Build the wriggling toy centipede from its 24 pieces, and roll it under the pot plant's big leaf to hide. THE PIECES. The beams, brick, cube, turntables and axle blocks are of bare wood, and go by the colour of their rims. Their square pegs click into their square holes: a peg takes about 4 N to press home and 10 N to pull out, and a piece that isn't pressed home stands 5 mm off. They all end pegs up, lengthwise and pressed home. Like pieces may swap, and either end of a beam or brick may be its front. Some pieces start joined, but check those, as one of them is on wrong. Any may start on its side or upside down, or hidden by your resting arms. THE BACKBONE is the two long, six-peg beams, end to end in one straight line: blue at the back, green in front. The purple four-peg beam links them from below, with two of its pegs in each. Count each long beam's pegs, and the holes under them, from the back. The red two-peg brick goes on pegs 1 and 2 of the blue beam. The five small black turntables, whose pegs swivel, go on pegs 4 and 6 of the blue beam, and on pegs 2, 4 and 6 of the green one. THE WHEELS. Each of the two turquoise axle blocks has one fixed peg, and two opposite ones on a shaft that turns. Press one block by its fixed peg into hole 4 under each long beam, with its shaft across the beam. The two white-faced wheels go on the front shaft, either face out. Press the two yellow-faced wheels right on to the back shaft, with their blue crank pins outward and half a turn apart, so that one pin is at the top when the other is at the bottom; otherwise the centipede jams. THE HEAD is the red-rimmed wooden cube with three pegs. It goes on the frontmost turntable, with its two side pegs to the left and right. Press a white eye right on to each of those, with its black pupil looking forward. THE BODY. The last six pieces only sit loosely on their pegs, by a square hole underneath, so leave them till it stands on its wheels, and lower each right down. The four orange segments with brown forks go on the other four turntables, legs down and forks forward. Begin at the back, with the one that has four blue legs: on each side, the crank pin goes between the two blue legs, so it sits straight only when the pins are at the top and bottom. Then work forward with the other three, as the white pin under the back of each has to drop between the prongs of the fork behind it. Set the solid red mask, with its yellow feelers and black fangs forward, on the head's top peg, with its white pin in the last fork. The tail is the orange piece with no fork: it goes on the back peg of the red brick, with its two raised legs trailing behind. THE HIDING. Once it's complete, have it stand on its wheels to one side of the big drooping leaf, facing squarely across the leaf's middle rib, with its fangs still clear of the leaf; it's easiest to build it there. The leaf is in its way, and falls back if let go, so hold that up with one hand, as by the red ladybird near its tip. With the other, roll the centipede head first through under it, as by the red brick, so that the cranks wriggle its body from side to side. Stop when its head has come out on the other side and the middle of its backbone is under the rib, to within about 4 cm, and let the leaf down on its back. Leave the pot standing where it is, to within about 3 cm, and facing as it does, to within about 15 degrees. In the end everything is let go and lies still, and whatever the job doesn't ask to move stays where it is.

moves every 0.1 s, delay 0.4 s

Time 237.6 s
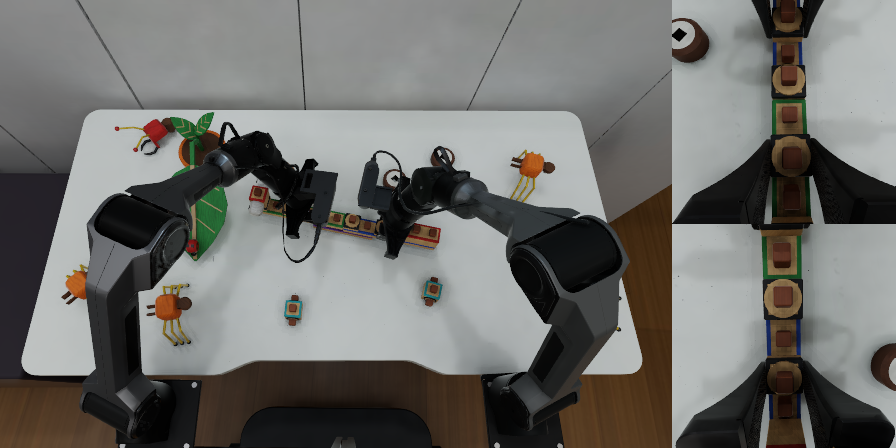C567 R525703330476597505524501597030 L495702338548587492479503402031

L496512497498501502490
L492523493496502504490
L489529490495503505490
L486536487494503507490
L484541484494503508490
L481546481493504509490
L482543481493504509490
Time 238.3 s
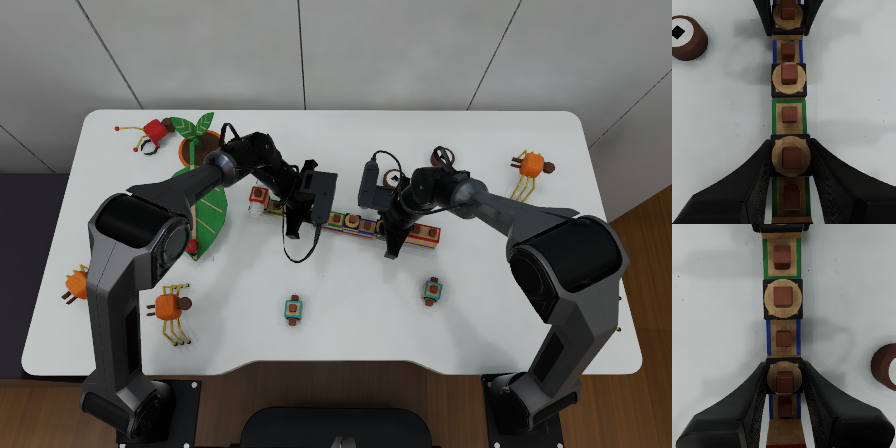C567 R525703330476597505524501597030 L495703338549587492479503402031

L483540482493504509490
L489527488495502506490
L495514494497501503490
L498505497499501501490
L502495501501500499490
L501497501
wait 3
R501500500500500500516 L500499500500500500516
R500500500500500500516 L500499500500500500516
R500500500500500500514 L500499500500500500514
hold
hold
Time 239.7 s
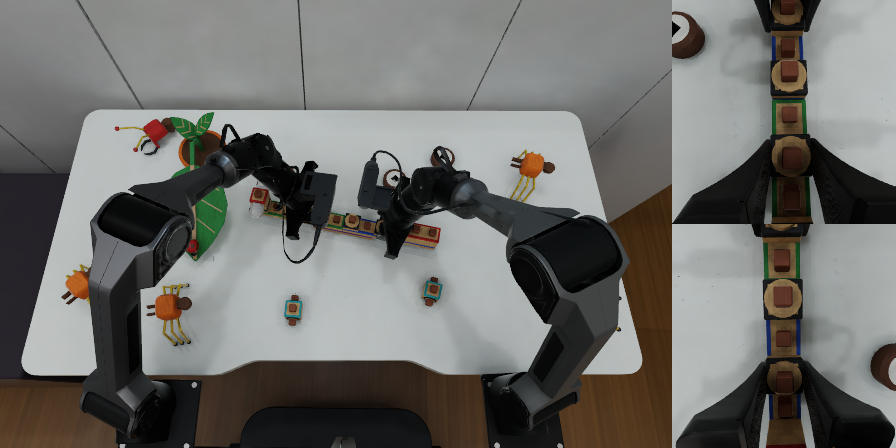C567 R525703330476597505524501597031 L495704338549587491478502402032

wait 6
R503490499
R505480498 L500500500
R509470498500502500500
R512464498501503501500
R516460499503507501500 L499500500
R519458499505511502500 L499501500
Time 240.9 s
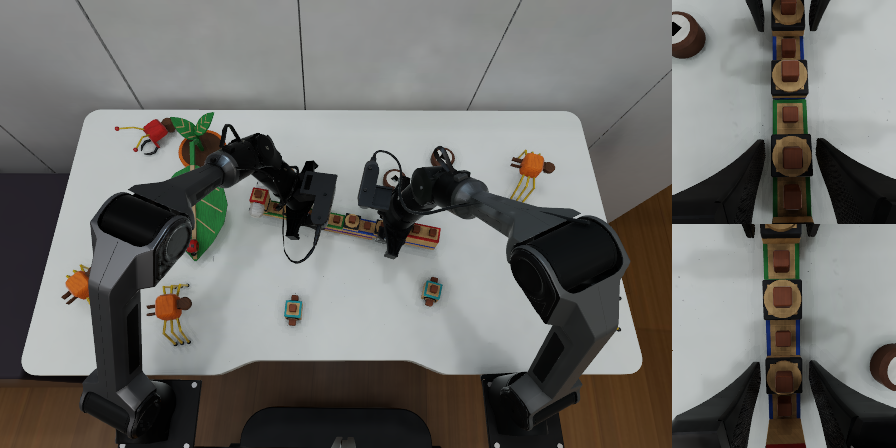C567 R525701330475597506524501597045 L495704338549587492478503402045

R516470499504510501500
R518474495503511501500
R521473493503512502500
R524470491504514503500 L499501501
R524469491505515503500
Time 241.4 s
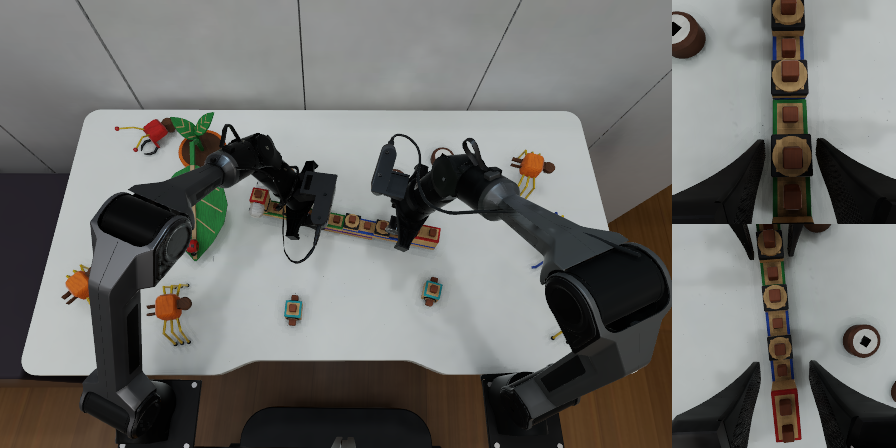C567 R530686330473596513534497594045 L495704338549587492478503402045

R524472490505516503500
R523474489505516503500
R523476488505516503500 L493489502
R523477488505515504500 L486477503
R522479488505515504500 L486470491502505504500
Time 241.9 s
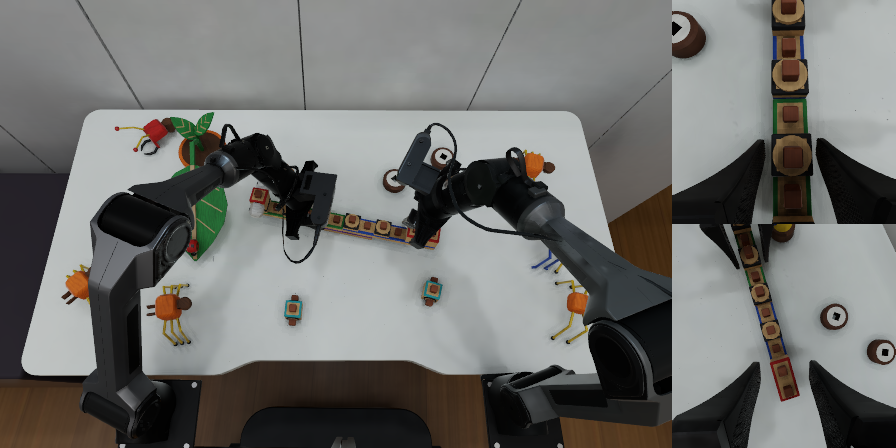C567 R537674328472593524552493585045 L495704338549587492478503402045

R521481488505514504500 L489467479504509509500
R515488491503511503500 L494477478503508509500
R515489491503511503500 L497485468503511511500
R516488489504512504500 L497490463503513513500
R514490491504509503500 L497493469503511511500
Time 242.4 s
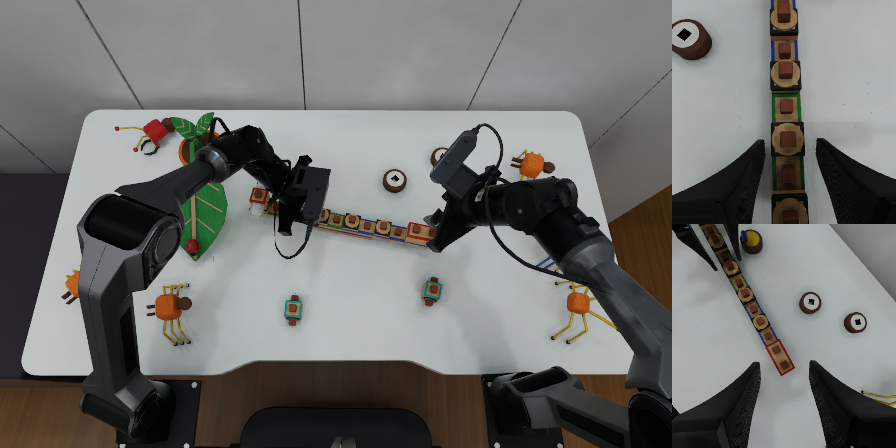C567 R545664324473589537569491572045 L492695337547588492475504403045

R515489491505510503500 L496494468504512511500
R516488490505512504500 L494494466506514513500
R518487488506515505500 L492495462508516514500
R519487488507515506500 L491495461509518515500
R519488487507515506500 L490497464510518514500
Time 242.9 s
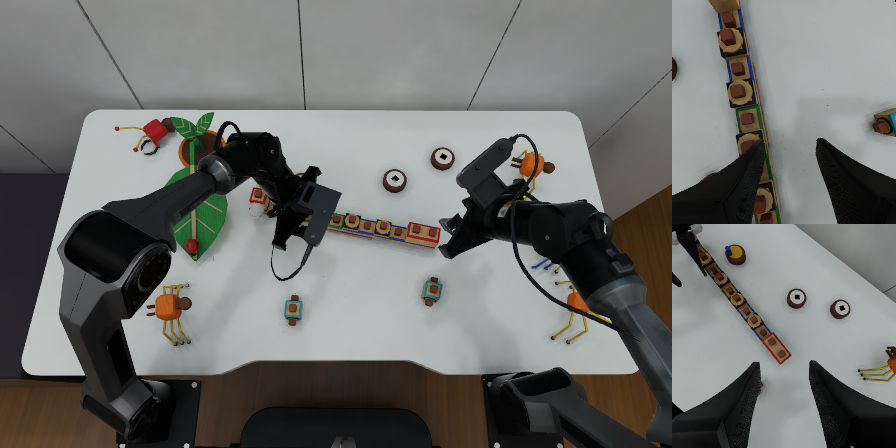C567 R550659320474586545579492561045 L492690325533594489459504409045

R518488488508515506500 L489498468511518514500
R517489487508515507500 L488499471512518513500
R517490488508515507500 L489500474512518512500
R517491487508514507500 L489500478513518510500
R516491487508514507500 L490500480514518509500
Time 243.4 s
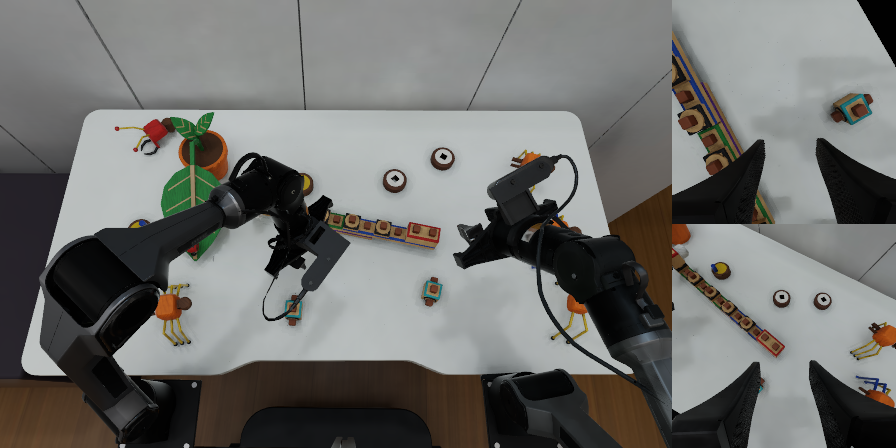C567 R557654314477580556590496544045 L490687309513599494437504423045

R512494492506510505500 L491500483515518508500
R506496497503506503500 L492501485515519508500
R503497500503502500500 L493501487515519507500
R502499501 L494501489514520506500
R502499502 L495501490514520505500
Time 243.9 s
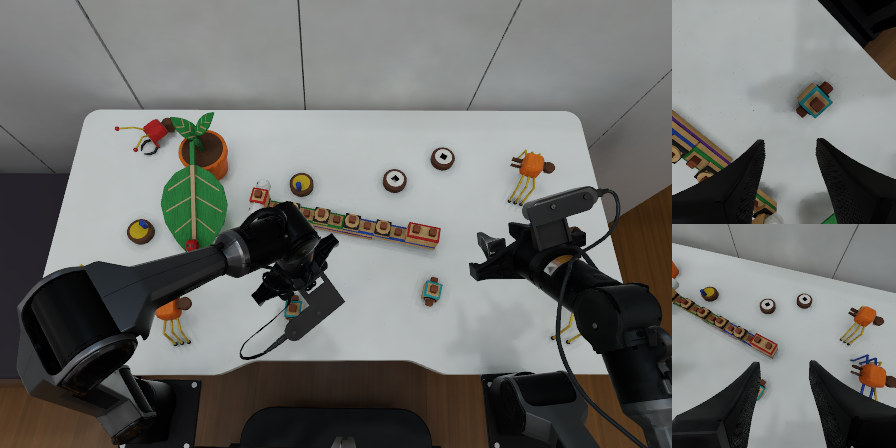C567 R563650308481571567597502525045 L486687298498600508418503443045

R501498502 L496502491514520504500
R501498502 L498503492515520503500
R501499502 L499503493514521503500
R501499502 L501504493514521502500
R501499502 L503504494512520501500
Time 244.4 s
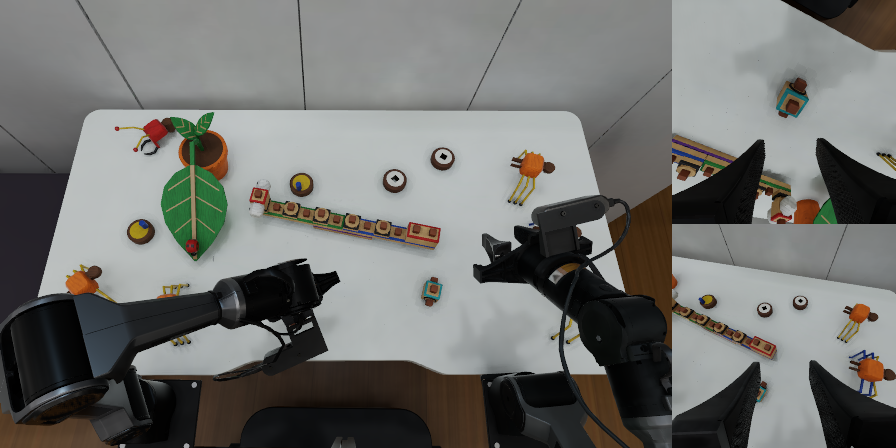C567 R564650308481571568597503523045 L483688291493596526405501468045

R501499501 L504504495509515500500
L504504496507513499500
L504504496507512499500
R500498502 L504505496506512499500
R500498502 L504506496506512499500
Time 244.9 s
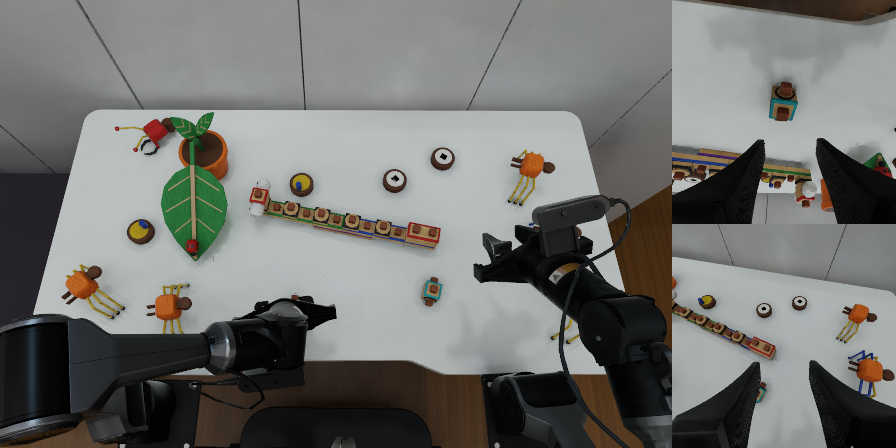C567 R564650308482570569597503523045 L482689287497591541400500494045

L505504497505509499500
L504502498503506499500
L504500499502503499500
L503501500
L502501500
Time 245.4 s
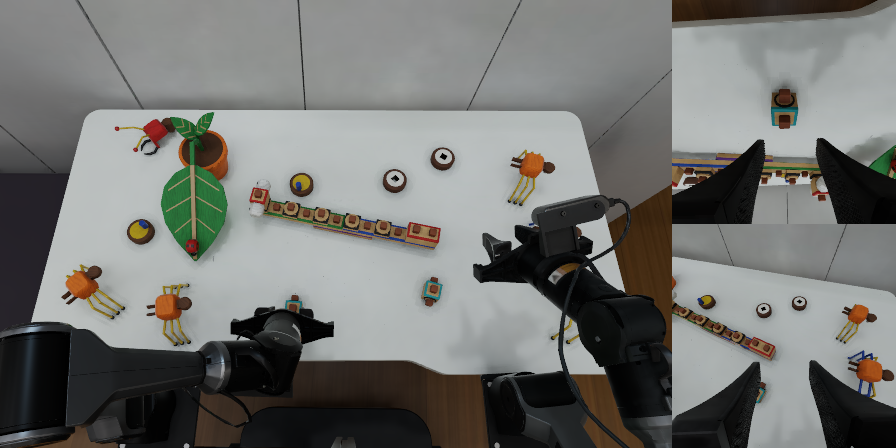C567 R564650308482570569597503523045 L482692285503588548400499508045

L502501500
L502501500
L502501500
L502501500
L502501500
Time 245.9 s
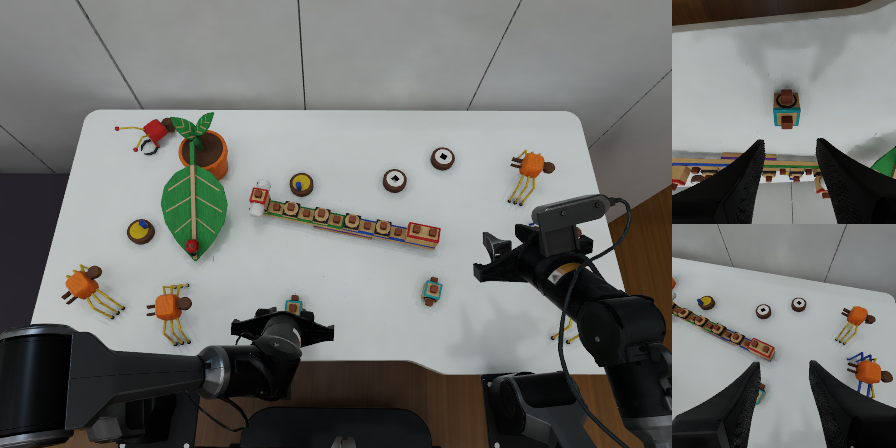C567 R564650309482570569597502523045 L483691285504587549400499509045

L502501500
L502501499
hold
hold
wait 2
L499508505
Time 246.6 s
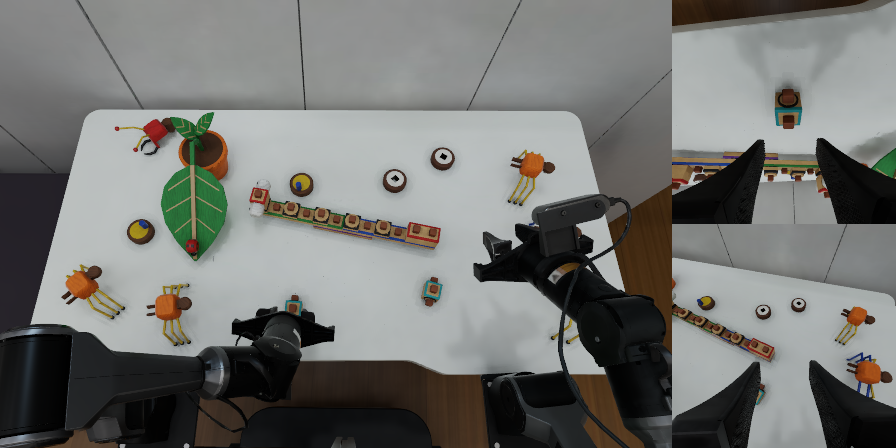C567 R564650309482570569597502523045 L483691285505587549401500510045

L498513509500499500500
L498516511
L498515511
L499514509
L499512508
L499509505
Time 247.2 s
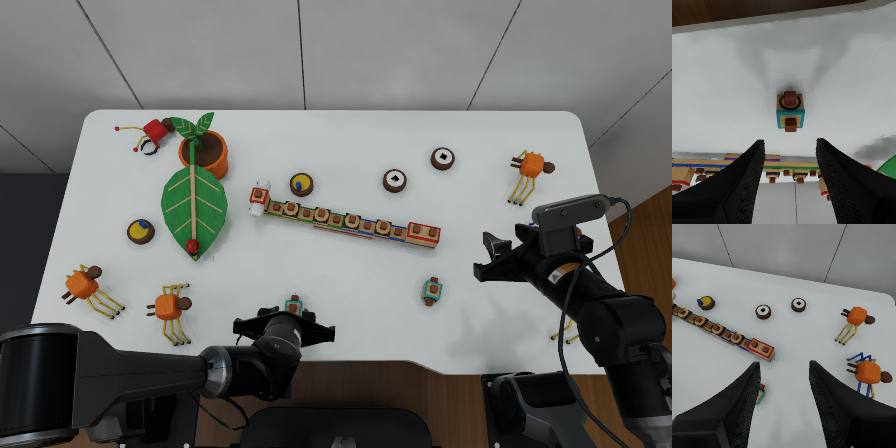C567 R564650309482570569597502523045 L483694286506587549401500510045

L498508505
L498508505
L498510506
L498510506
L498508504
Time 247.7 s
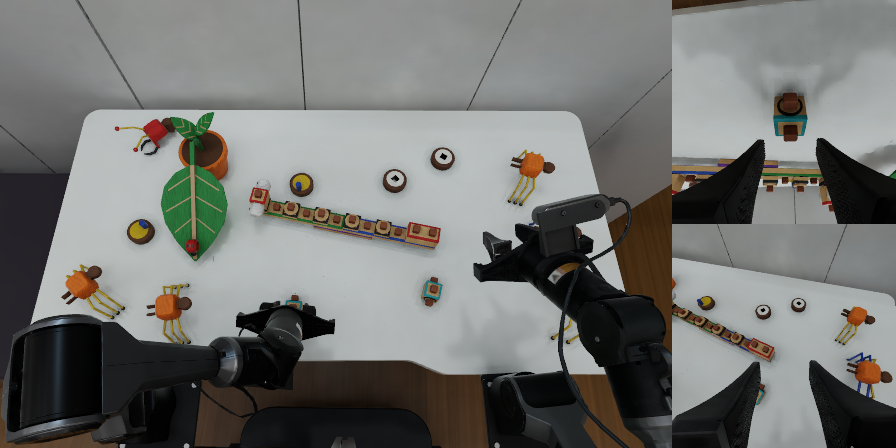C567 R564650309482570569597502523045 L483698289506587549401501510045

L498505503
L498503502
L497503502
L497502501
L497502501
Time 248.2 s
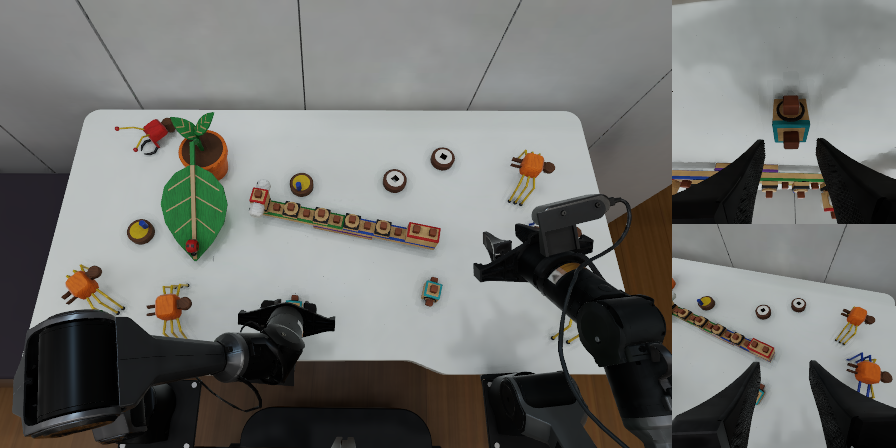C567 R564650309482570569597502523045 L483700290506587549401501510045

L497502501
L498502501
L498502501
L498502501
L498502501
L498502501
L498502501
L498501501
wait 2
L499500501500499500460
L499500501500499500460
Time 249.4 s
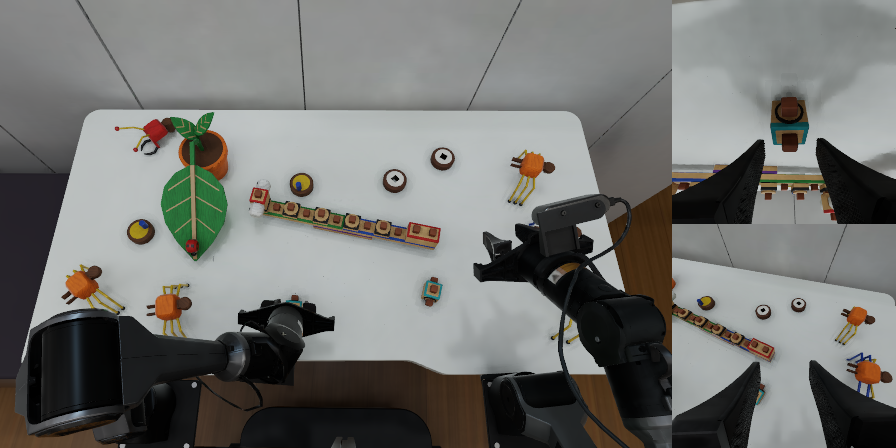C567 R564650309482570569597502523045 L483701290505587549400500510045

L499500500500499500469
L500500500500499500488
L500500500500500500488
L500500500500500500488
hold
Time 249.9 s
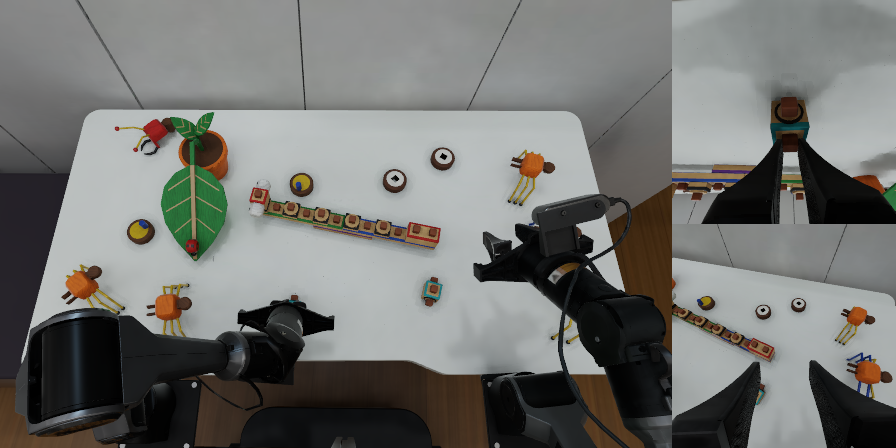C567 R564650309482570569597502523045 L483701290505587549400500510013

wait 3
R492499496495500506516 L501487500499499499490
R483497493492500512516 L502474500499498497490
R477496490488501517508 L506469501498496490490
R473497489486501520500 L511469503497493483490
R472499488485501520500 L514472504497492478490
R471499487485500519500 L516474503496493476490
R472498487485500519500 L515475502496493475490
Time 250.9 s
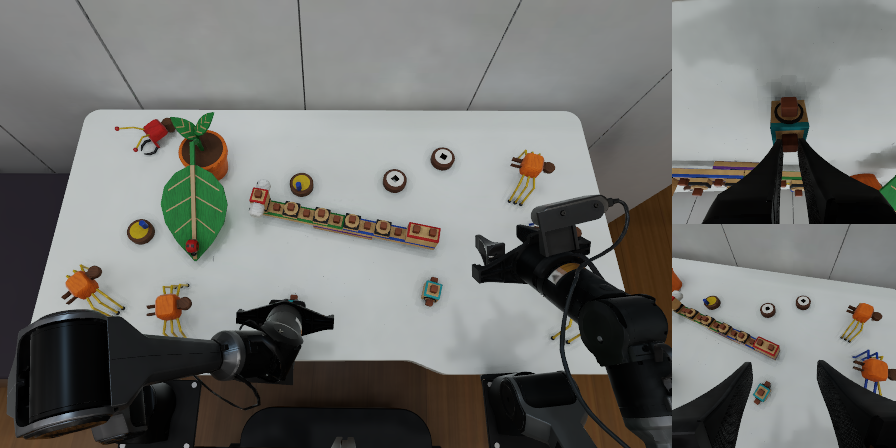C567 R561649307477572566597511523061 L483696290507587548400503508013

R472497486485500519500 L515476501495492475490
R471496486485500519500 L515475501495492474490
R471495486485500519500 L515474502495492474490
R471493487485499519500 L514472502496492474490
R471492487485499519500 L514470502496492474490
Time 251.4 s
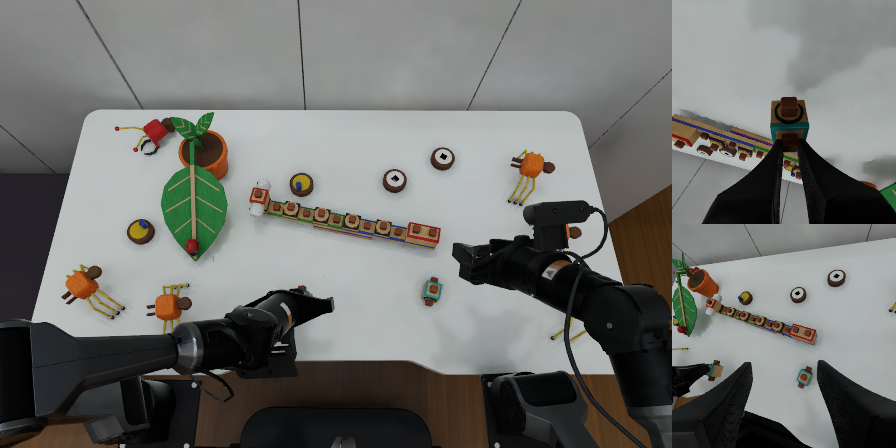C567 R550649302459575552591538517061 L487686293526584547405531497013

R470489487485498519500 L513468502496493474490
R470488487485498519500 L512467502496494473490
R471486487485498519500 L511465501496495473490
R471484487485497520500 L510463501496495473490
R471482487485497520500 L509461500496495473490
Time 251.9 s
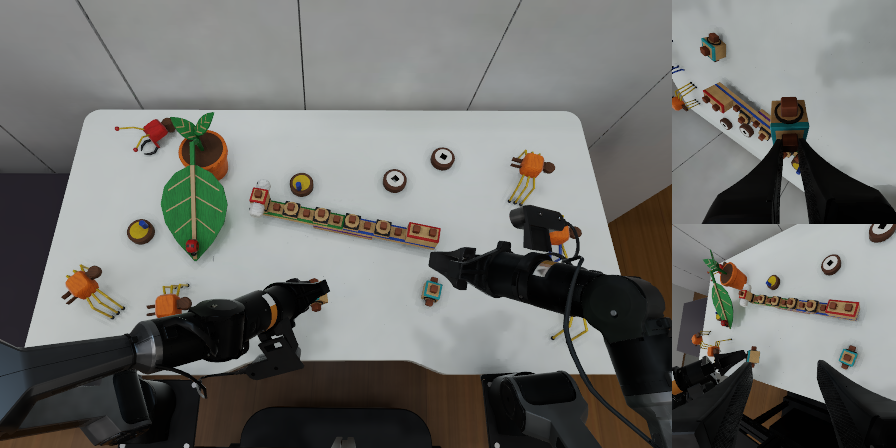C567 R540647296441571538579561507061 L491677294547575546421559485013

R472480488485497520500 L508460499496495472490
R473478489485497520500 L506459498496496472490
R473477489486496520500 L505457497496497472490
R473475490486496520500 L503455496496497472490
R474473492486496520500 L501454495496499472490
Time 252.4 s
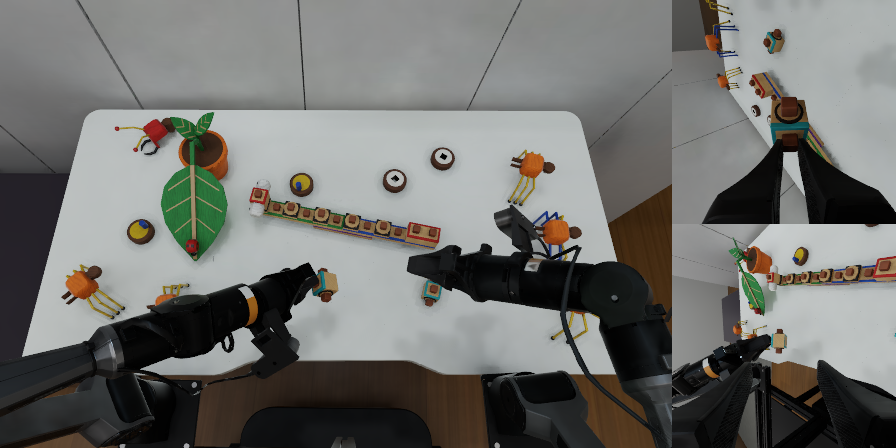C567 R530642292425561525562579494061 L493665295566558547445580477013

R475472494486497520500 L499453493497500472490
R476471495486497521500 L498452490497501472490
R475470494486496521500 L496451488498501472490
R475469493486494521500 L493450486499502472490
R478477494489495515500 L493458488499502476490
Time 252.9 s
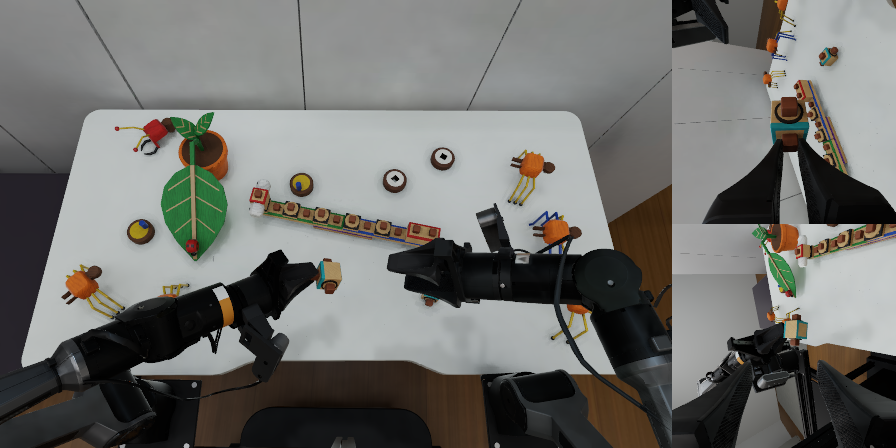C567 R521635289411544514541589480061 L493651294580535549477593470013

R483485496493496510500 L494466490499502481490
R487491498496497506500 L496474492499502486490
R489493500497498505500 L496478493500501489490
R491493501498499504500 L496481494500501490490
R491493501498499504500 L496482494501501491490
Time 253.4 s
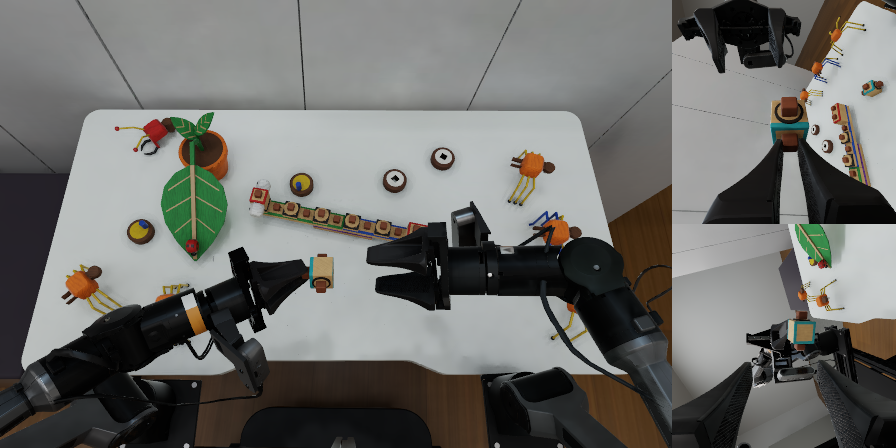C567 R512626286404526504523592467061 L491637290588511547505595468013

R492494501499499504500 L496481495500501491490
R491494501499499504500 L497481495500501491490
R493494501499499503500 L497484495500501492490
R496495502 L498487496500501494490
R498495502 L499489497500500495490
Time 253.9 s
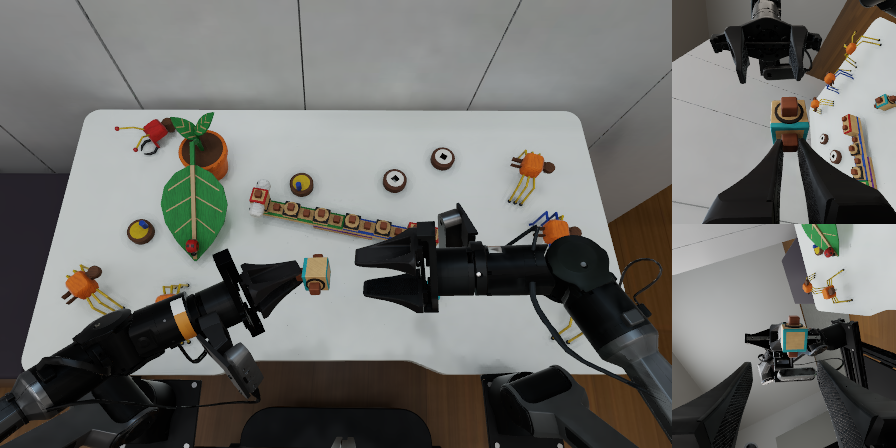C567 R509625286403523502521591465061 L489633288589503546513594468013

R498495502 L499489498500500495490
R498495502 L499490499501500496490
R498495502 L499491498501500497490
R498494501 L499491498501500497490
R498494501 L499491498501500497490
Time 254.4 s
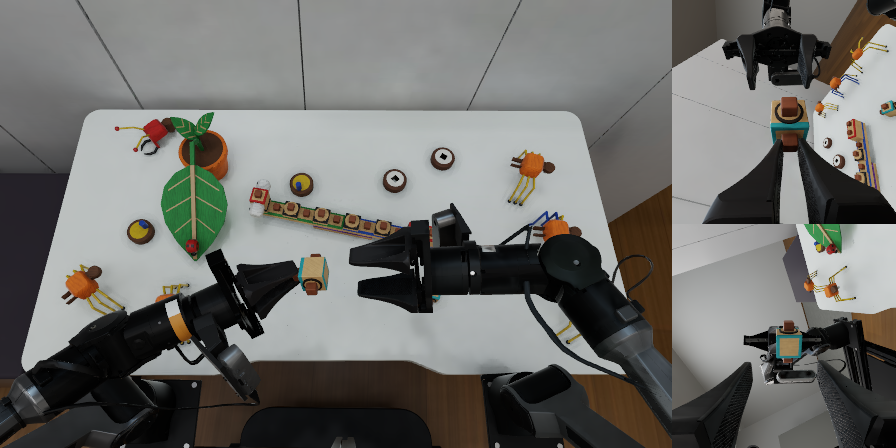C567 R507626286403523502521591464061 L489631288589500546517593468013

R499495501 L499491498501500497490
R499497500 L499491498501501497490
R499497500 L499491498501500497490
R499497500 L499491498501500497490
R499497500 L499491498501501497490
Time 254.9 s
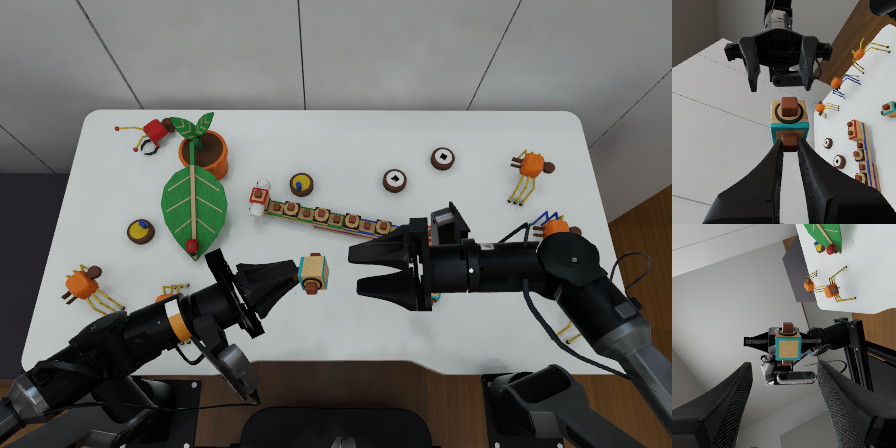C567 R507626287403523502520591464061 L489631288589500546517593468013

R499497500 L499491499501500497490
R499497500 L499491498501500496490
R499497500 L499491498501501496490
R500498499 L499491498501500497490
L500491497501501497490
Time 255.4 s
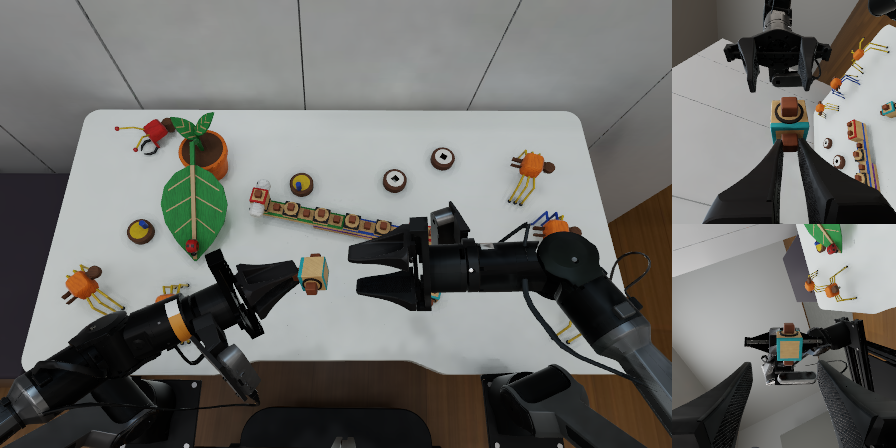C567 R507625287402522502520591463061 L489631288589500546517593467013

L500491498501501497490
L499491498501500497490
L499491498501500497490
L499491498501500497490
L499491498501500497490
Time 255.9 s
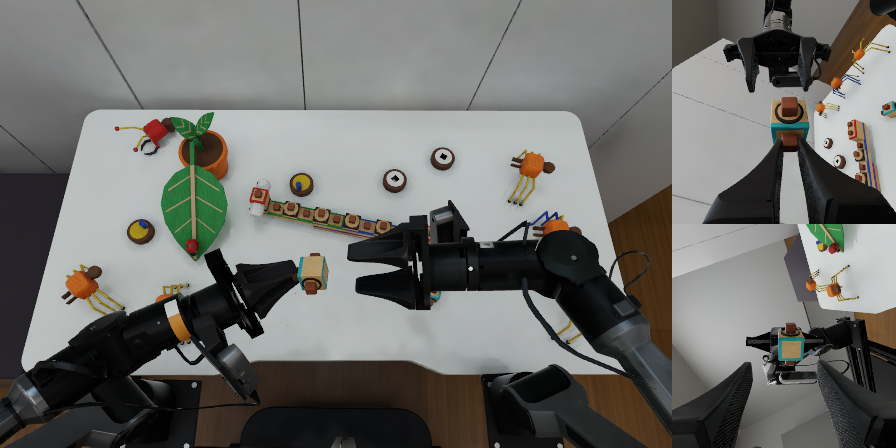C567 R507625287402521501519591463061 L489631288589500546517593468013

L499491498501500497490
L499491499501500497490
L499491499501500497490
L500493499
L500493499
L500492499
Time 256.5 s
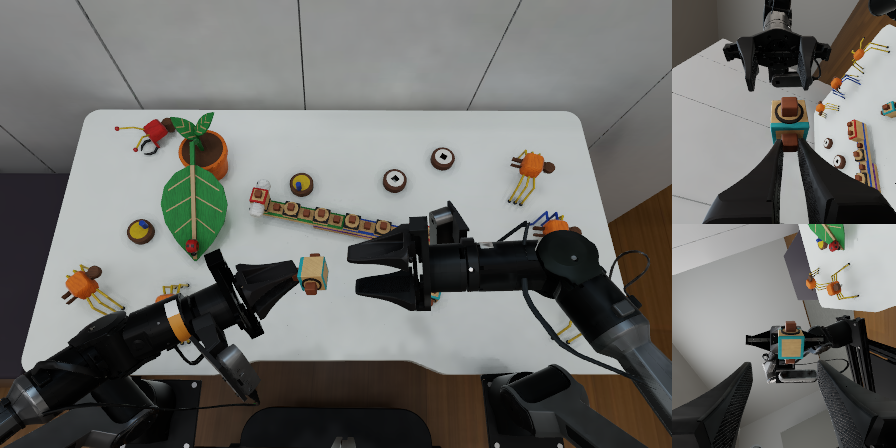C567 R507625286402521501520591463061 L488631288589500546517593468013

L500491499
L500492499
L500492499
L500491499
L500491499
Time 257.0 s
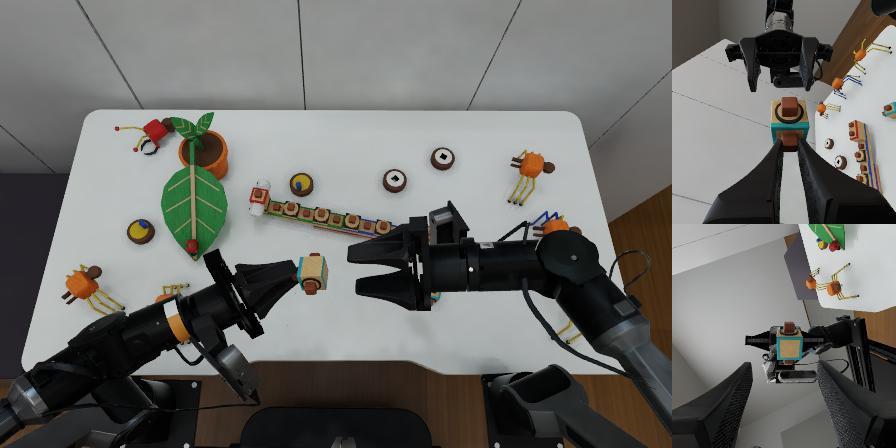C567 R507625286402521501519591463061 L488631288589499546518593468013

L500491499
L500491499
L500491499
L500491499
L500491499
L500491499
L500491499
L500492500
L500494500
L500494500
L500494500
